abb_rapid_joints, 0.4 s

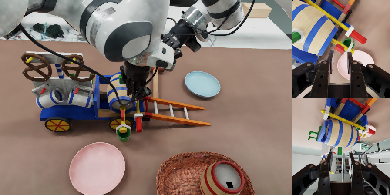R joints 28 30 10 -87 50 117 74, 482 51 288, -35 69 -64, -88 -48 -4, 36. L joints -2 -9 -51 -129 -1 125 6, 321 141 261, 9 6 -99, -83 -55 -11, 23. Camera -107 182 745, 65 -14 -75, -9 -99 10
T_ROB_R: MoveAbsJ [28.3,30.2,9.6,-86.7,50.1,117.3,74.0], vmax, fine, tool0;
T_ROB_R: g_MoveTo 36.2;
T_ROB_L: MoveAbsJ [-1.9,-9.2,-50.5,-129.3,-0.6,124.8,5.6], vmax, fine, tool0;
T_ROB_L: g_MoveTo 23.2;

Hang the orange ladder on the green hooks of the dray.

T_ROB_R: MoveAbsJ [26.5,22.3,6.5,-93.8,44.3,113.6,74.6], vmax, fine, tool0;
T_ROB_R: g_MoveTo 36.0;
T_ROB_L: MoveAbsJ [-1.7,3.2,-54.3,-120.5,14.6,124.7,-16.6], vmax, fine, tool0;
